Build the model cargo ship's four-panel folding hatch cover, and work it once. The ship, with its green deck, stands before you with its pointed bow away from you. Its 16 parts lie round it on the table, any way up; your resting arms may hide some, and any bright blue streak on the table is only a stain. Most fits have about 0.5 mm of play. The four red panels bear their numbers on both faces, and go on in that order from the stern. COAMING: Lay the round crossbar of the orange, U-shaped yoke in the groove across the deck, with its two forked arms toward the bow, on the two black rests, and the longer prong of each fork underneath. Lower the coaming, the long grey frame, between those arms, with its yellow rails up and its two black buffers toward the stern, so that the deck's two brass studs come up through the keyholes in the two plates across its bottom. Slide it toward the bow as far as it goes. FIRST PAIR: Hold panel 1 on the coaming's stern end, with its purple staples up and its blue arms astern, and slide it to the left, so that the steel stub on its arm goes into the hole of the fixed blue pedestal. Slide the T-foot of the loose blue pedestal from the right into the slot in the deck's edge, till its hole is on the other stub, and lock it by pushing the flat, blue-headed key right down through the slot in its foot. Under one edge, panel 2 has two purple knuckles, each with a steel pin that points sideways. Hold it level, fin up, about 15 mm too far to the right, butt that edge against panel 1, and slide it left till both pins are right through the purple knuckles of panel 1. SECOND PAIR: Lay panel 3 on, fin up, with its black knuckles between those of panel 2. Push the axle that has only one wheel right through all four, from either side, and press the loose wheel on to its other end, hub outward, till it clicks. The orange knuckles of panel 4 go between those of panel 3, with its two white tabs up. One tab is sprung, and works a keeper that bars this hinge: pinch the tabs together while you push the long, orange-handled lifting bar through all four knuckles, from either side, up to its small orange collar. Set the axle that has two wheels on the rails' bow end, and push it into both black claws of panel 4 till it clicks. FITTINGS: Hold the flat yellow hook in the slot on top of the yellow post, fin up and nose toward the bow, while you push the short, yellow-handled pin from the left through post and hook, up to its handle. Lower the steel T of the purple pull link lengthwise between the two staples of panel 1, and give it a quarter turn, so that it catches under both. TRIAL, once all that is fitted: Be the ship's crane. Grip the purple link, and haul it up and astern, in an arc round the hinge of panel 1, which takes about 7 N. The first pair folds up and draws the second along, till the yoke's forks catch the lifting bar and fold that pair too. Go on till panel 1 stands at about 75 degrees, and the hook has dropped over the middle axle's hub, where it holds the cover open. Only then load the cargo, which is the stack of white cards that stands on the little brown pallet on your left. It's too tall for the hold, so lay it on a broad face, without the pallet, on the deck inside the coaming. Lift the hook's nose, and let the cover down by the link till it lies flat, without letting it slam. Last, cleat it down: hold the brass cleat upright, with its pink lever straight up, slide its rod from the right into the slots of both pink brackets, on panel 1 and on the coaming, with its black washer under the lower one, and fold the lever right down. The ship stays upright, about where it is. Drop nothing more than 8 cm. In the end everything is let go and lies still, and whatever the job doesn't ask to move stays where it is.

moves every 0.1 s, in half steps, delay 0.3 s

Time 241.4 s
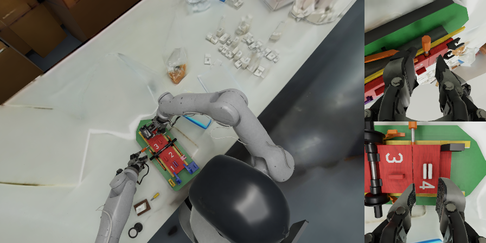C573 R462768318463587469437500577029e541659313 L441771290509578562440454566023e434690174

L502498491499508504540
L509496484498516509540
L516490468496528516540
L519486455494540522523
L512482430488546525511
L507482412486546525500
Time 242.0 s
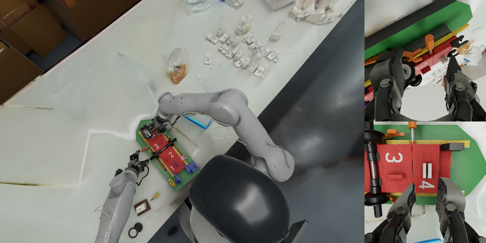C573 R462768318463587469437500577029e541659313 L443770287511580560452452573066e434688171

L493482396483542522500
L485482386480538519500
L476482384479528516500
L478482382478524512500e525464437
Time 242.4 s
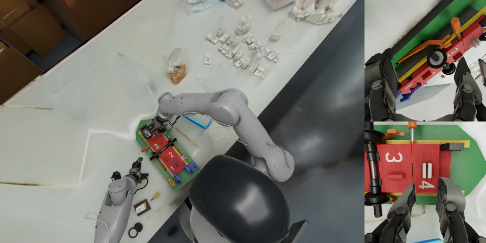C573 R462768318463587469437500577029e541659313 L446767272515587548483454587077e435683164

L478484382478520509500e530468438
L475484379478516509500
L478486379478510507500
L483486382478508504500
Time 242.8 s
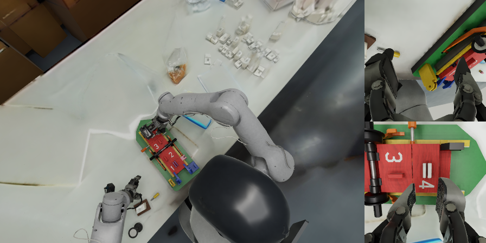C573 R462768318463587469437500577029e541659313 L442765248514595530508469595077e440678151

L490486393482506502500
L493488404484502499500
L499490415487500499500e540544447
L501490422487500499500
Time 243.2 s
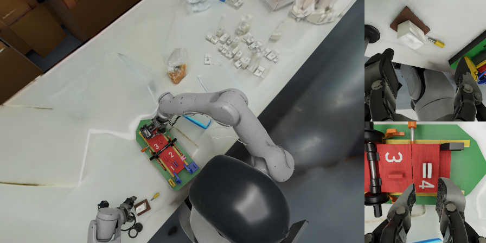C573 R462768318463588469437500577029e541659313 L438763223511599511517487598077e447678138

L504492430489498498500e539552460
L504492433490498499500
L505494453493500499500
L505498453490500499500e519472482
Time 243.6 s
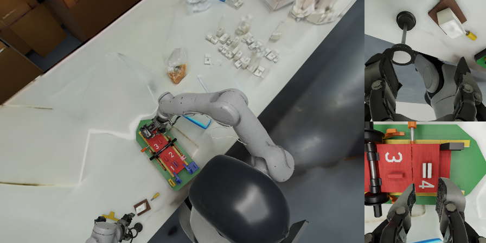C573 R462768318463588469437500577029e541659313 L438761204512599500518498598077e455686127

L507500466491500498500
L506502481
L507502493
L504502498
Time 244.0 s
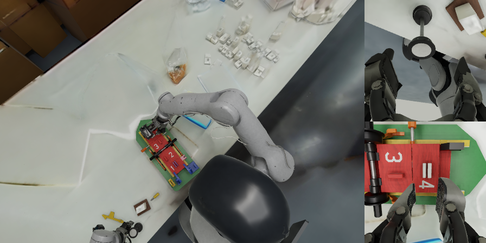C573 R462768318463588469437500577029e541659313 L438760197512599496518502598077e459687123

hold
hold
hold
L501488499
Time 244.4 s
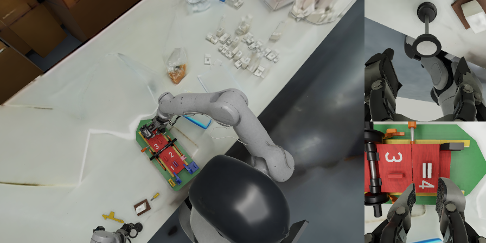C573 R462768318463588469437500577029e541659313 L438760195513599495518503598077e460685123

L501474499
L500464497
L501458496
L501466496
L501478496
L503490497
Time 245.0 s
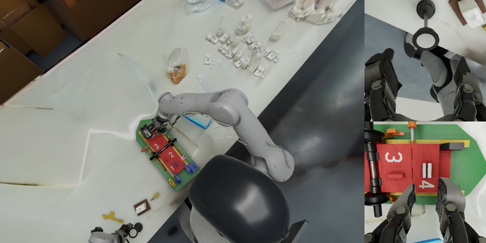C573 R462768318463588469437500577029e541659313 L438754195513599495518502598077e460681123

L503498497
hold
hold
hold
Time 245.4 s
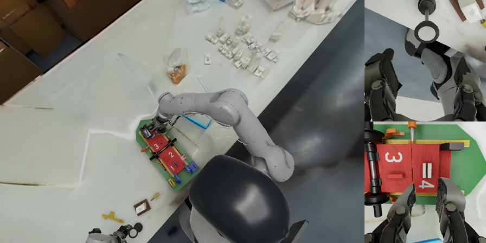C573 R462768318463588469437500577029e541659313 L438751195513599495518503598077e461676123

Le501498499
L504504504503502497500e501502499
L509506511506502497500e499508499
L512510516507502495500e496512502
L518512522507504493500e492516503
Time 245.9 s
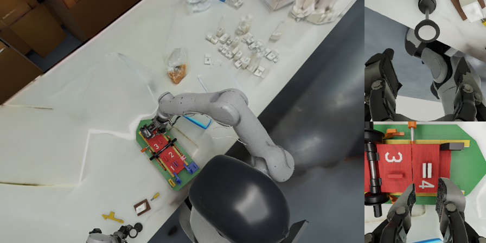C573 R462768318463588469437500577029e541659313 L439751195513599495518503598077e461676123

L521516527508508491500e488520508
L524518533509508490500e486522509
L529518537511508488500e485524511
L533518541511510488500e482524514
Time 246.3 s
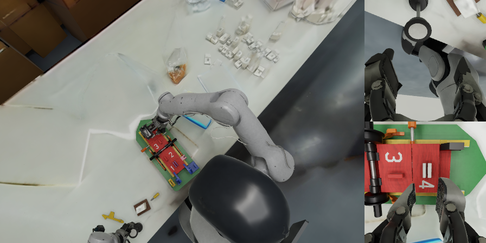C573 R462768318463588469437500577029e541659313 L442753198518598499521498598077e460679124

L536516544511512488500e479522516
L540516545512514487500e478520521
L543516548512516487500e476518524
L545516546511516488500e474514528
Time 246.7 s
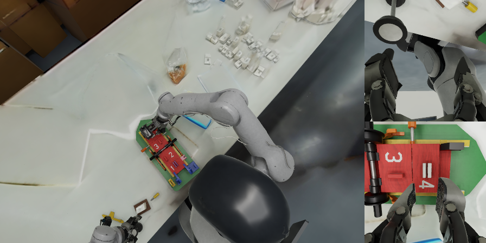C573 R462768318463588469437500577029e541659313 L449757206526596504527488596077e457683126

L546514545509516490500e472508531
L546512539507518490500e470500535
L544510535505520491500e469492540
L538510529503518494500e471486541
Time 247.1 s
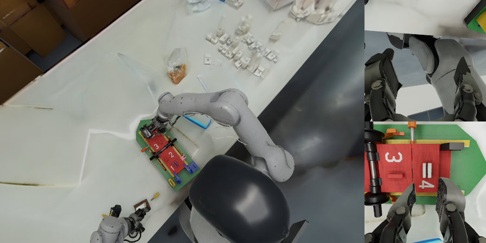C573 R462768318463588469437500577029e541659313 L458760215535593509535478591077e452687131

L532510521500516497500e474480541
L528510514499514499500e476472541
L522512506496512499500e479466538
L513512498494510500500e482460538
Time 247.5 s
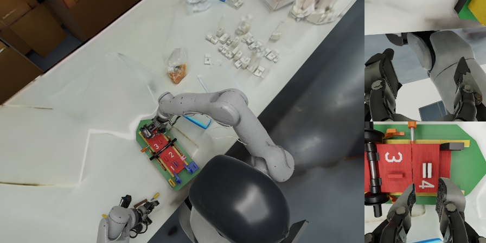C573 R462768318463588469437500577029e541659313 L468762222542590507545473585077e446685138

L502512491492508503500e487452535
L489510485490504508500e493446531
L479510478492500509500e500442527
L472508472491496510500e505440521
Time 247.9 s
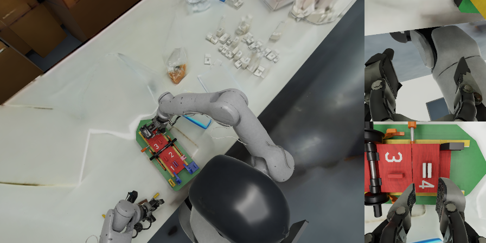C573 R462768318463588469437500577029e541659313 L473765223544590501551474582077e442678146

L465504468489494512500e511440518
L459500465488492513500e516438515
L450498463489488515500e520438510
L444494460491484516500e526440505
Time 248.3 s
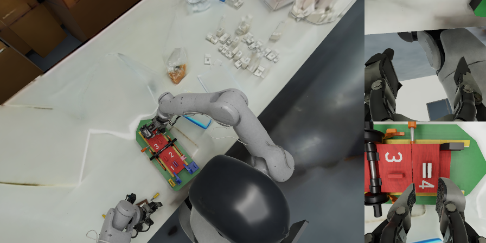C573 R462768318463588469437500577029e541659313 L469767218539592496551482584077e443667151

L441492457492482517500e530442500
L443488459494482516500e532446497
L446484459495480514500e535452494
L444482460496480516500e535456491
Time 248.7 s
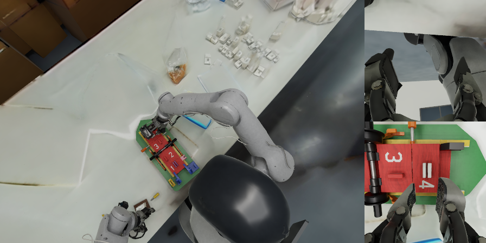C573 R462768318463588469437500577029e541659313 L459767211531595493544493589077e447655152

L447482463496480516500e535462491
L453482465498482514500e532466491
L460482469499484513500e531472490
L466484472499486510500e528476490
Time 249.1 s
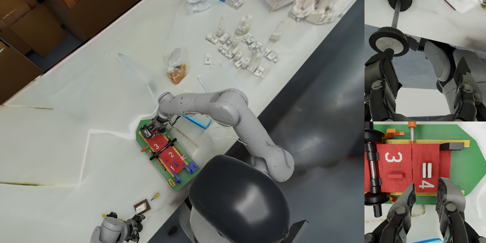C573 R462768318463588469437500577029e541659313 L448765202522597493532499595077e453646151

L474486479500488508500e522482493
L479490484500490506500e517486494
L488492489500494503500e510492495
L494496495e506496497
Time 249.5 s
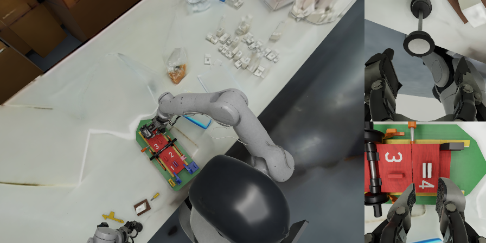C573 R462768318463588469437500577029e541659313 L441762197515599495521502598077e458641150

L497498500
hold
hold
hold
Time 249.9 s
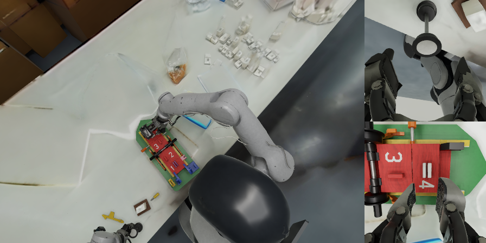C573 R462768318463588469437500577029e541659313 L439761195514599495518502598077e460640149

L500516500
L504534498499502501500
L508544497
L511542499
L510536498
L507530498
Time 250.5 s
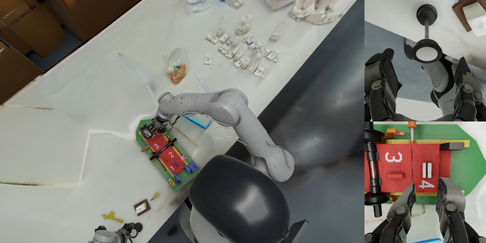C573 R462768318463588469437500577029e541659313 L439765195513599495518503598077e458642149

L504518498
L500506500
hold
hold
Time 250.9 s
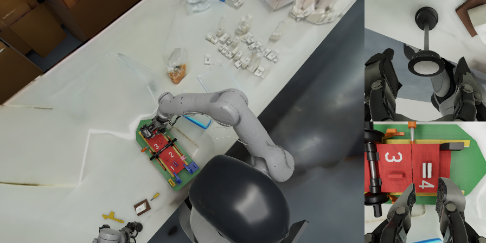C573 R462768318463588469437500577029e541659313 L440772194513599495518503598077e454646150

L500500500500502500460
L500500500500502500460
L500500500500500500460
L500500500500500500460
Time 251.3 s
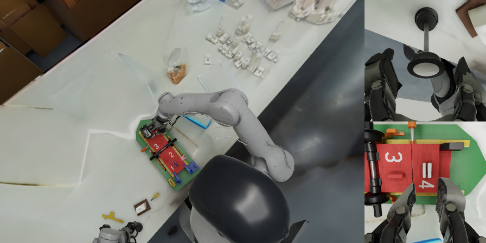C573 R462768318463588469437500577029e541659313 L440772195513599495518503598071e454647150

L500500500500500500460
L500500500500500500460
hold
hold
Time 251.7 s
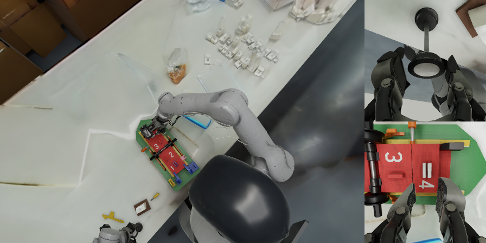C573 R462768318463588469437500577029e541659313 L440772195513599495519503598052e454646150

R499486489499496504500 L500482500
R499474477498494509500 L500464500
R494446456497488519500 L500450500
R492426441495484523500 L500446500
R491406427494480527500 L499442507503502500490
R491400421494478530500 L498438514506502500490
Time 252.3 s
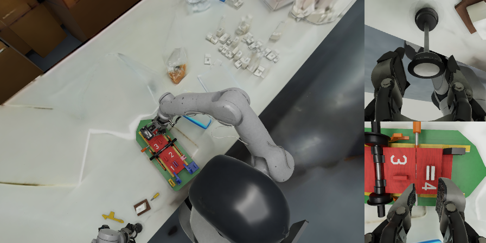C573 R462764315460586467434498575029e544656313 L441768194513599494519503598052e456644149

R491402421494478530500 L500436554520506496490
R492408425493480529500 L503434589529510492490
R480456439497486519500 L501440620539514490490
R468502449499494510500 L502450634543516488490
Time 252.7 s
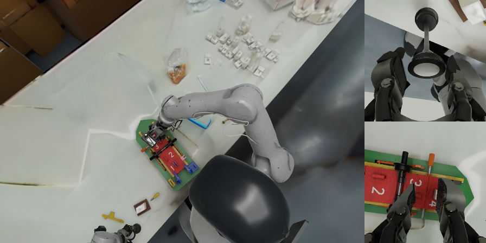C573 R459747300450576458425486565029e551648312 L441756197515599498520499598052e463638148

R474524460e473522500 L505462637545516487490
R482522472e479520502 L506468638545516487490
R490510488 L508476640546516485490
R495504493 L506482641546516485490
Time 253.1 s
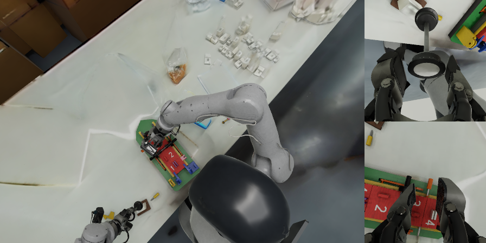C573 R454740290444569453423478560029e553646311 L442744222524594523529470591052e460642147

L506492638543516485490
L507498634542516487490
L508508613536514487490
L506514595529512489490
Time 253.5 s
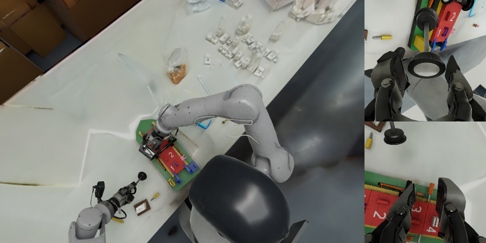C573 R453742287445568452423479559029e551648312 L444737251537579550534439572052e449651154

L503514565518508492490
L503512544511504494490
L502506521506502497490
L502502507
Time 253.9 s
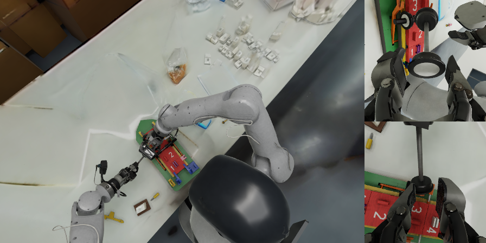C573 R453742287445568452422479559029e550648311 L445736273548561563534421551052e440658169

hold
hold
hold
R490510491499498499500
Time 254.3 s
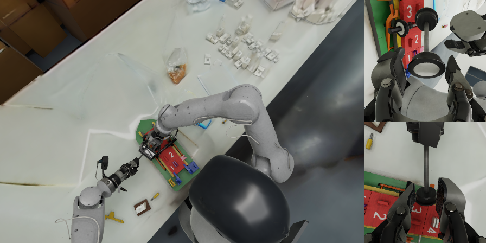C573 R453742287445568452422479559029e550648311 L445738277550558564533419547052e439661173

R482520481
R479528475
R481528477499498499500
R484524479
R485522484
R492512490
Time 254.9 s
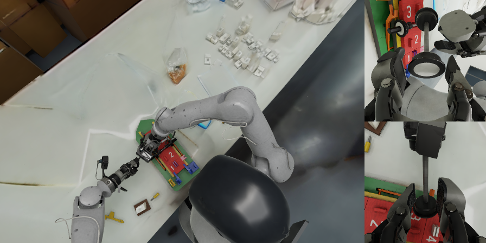C573 R449746284445568451422480559029e546651311 L446737277550558564534418547052e439661173

R498504496
hold
hold
R500500500500500500471
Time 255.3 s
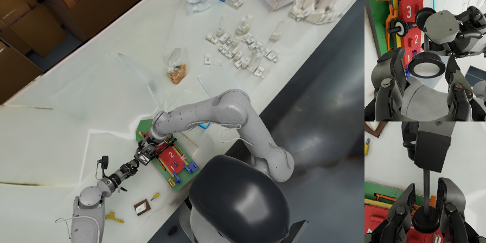C573 R447749281446568451421480559029e543653310 L446737277550558564534418547052e439661173

R500500500500500500471
R500500500500500500483
R500500500500500500493
R500500500500500500493
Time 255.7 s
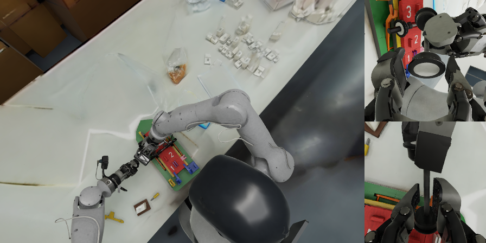C573 R447749281446568451421480559012e543653310 L446737277550558564534418547052e439661173

R500500500500500500493
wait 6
L500500500500500500515
L500500500500500500515
L500498500500500500513
L501500499
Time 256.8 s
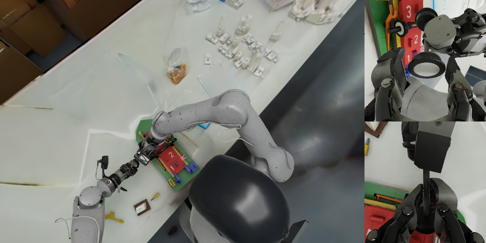C573 R447749281446568451421480559008e543653310 L446737277550558564534418547052e439661173

L494492489
L485484478
L475476469
L469474466
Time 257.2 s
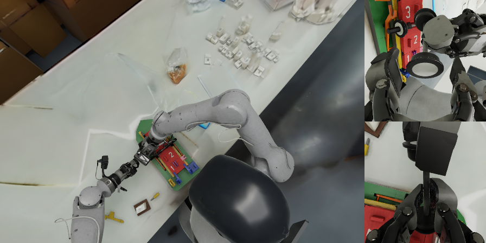C573 R447749281446568451421480559008e543653310 L445736277550558565534418547065e439661172

L472478472
L478484477
L489494485
L495500493
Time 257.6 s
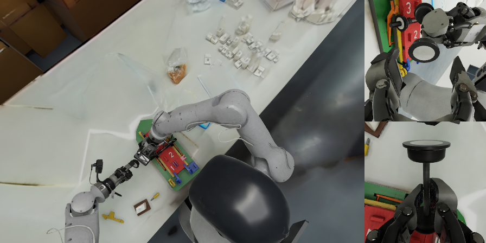C573 R447749281446568451421480559008e543653310 L441731271550557565534418547065e440660168

L498504496
L498504496
L500504497
L500504497
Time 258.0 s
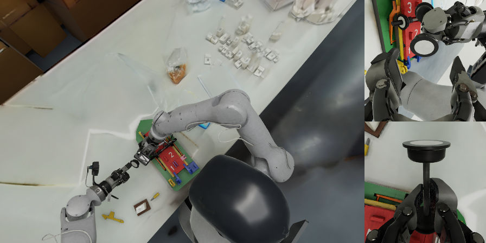C573 R447749281446568451421480559008e543653310 L439730269550558565534418547065e440659166

L500504497
L500504497
L500504497
L500504497
L500502497
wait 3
R500510521505504494493 L491508478500492500540
R498518541511508488493 L481514458499486501540
R494534581519516479493 L472520436497478500540
R491546608526522472493 L467520426496472502524
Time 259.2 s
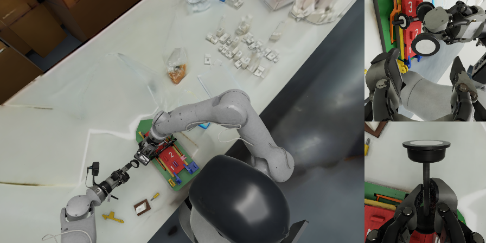C573 R447750282446569451422480559008e542653310 L439730268549558565533419547071e441660164

R490554626530526468493 L473516440497476500512
R490556629531526466493 L486506462500486500500
R489554628530524468493 L492502485501494501500
R488552622530522470493 L497498497
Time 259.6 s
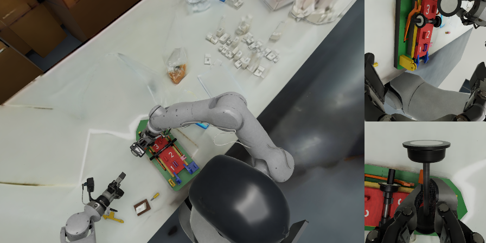C573 R447757300454583469427485567008e539656307 L432735256538561570526421555118e444662151

R490556588523516478493
R493562556514510485493e476582511
R497556521505504491493e491562516
R497544503
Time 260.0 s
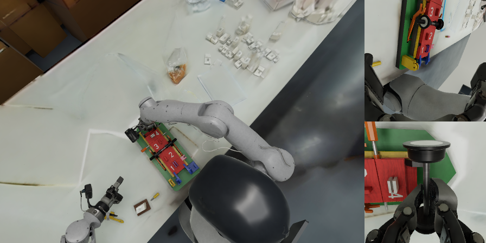C573 R446767326471596494436485575008e530667304 L431736252535561572524420556119e446664146

R499522499
R501508501
R500500503
hold
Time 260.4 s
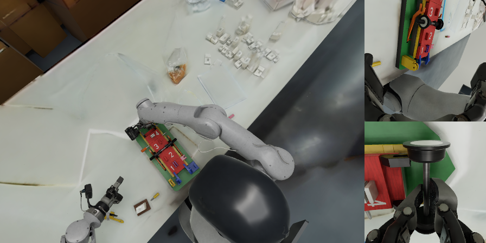C573 R446776330476597499438486577008e527678306 L431735252535561572524420556119e446664146

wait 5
R499504501
R499508501
R500510500
R501512499500498500493
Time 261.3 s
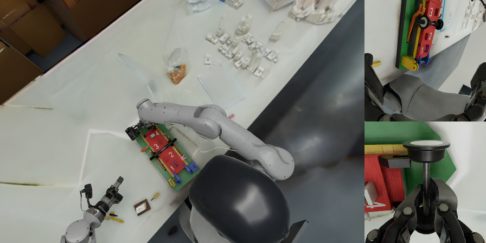C573 R446777330476597499438486577008e527679306 L431735252535560572524420556119e446664146

R499512499
R501510499
R504506496e508502512
R505504491e509496514
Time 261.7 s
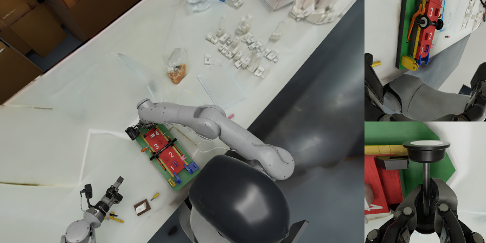C573 R445778331476597499437485577008e527680306 L431735252535560572524420556119e446664146

R504504487
R505504491
R507500490
R508500488
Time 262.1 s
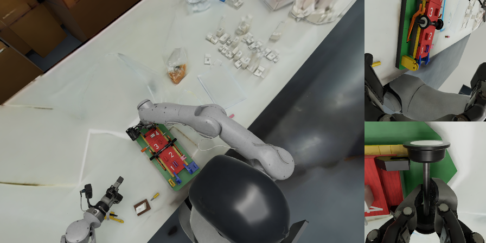C573 R446779330476597499437485576008e528681307 L431735252535560572524420556119e446664146

R507500490
R507502490
R507502490
R507500490
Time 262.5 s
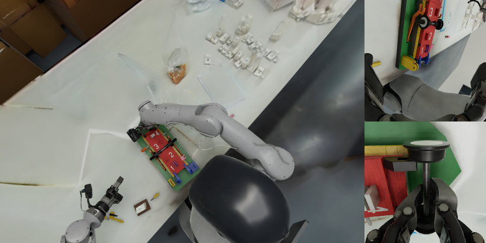C573 R447779329476597499437485576008e528679308 L431735252535560572524420556119e446664146

R507500490e509492511
R508502488e509492511
R507502490
R507500490
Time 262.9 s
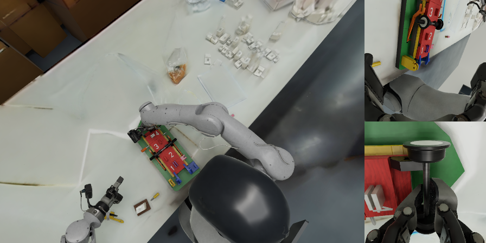C573 R448779328476597499437485576008e529677308 L431735252535560572524420556119e446664146

R508500488
R507502490
R507502490
R508502488
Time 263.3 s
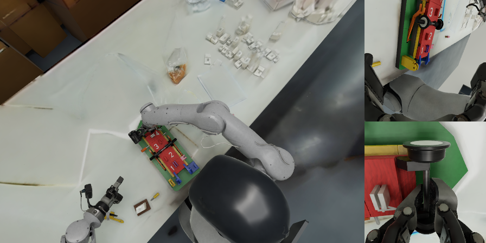C573 R449779326476597499437485576008e530676309 L431735252535560572524420556119e446664146

R508502488
R508502485
R509502484
R508502485
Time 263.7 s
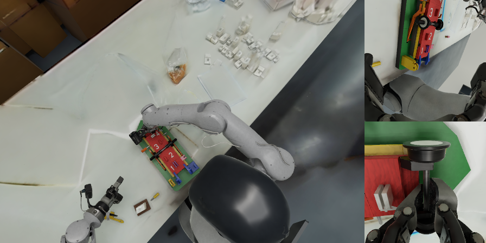C573 R450779325475597499437485577008e531674309 L431735252535560572524420556119e446664146

R504500493
R501502496
R501502496
R501502496
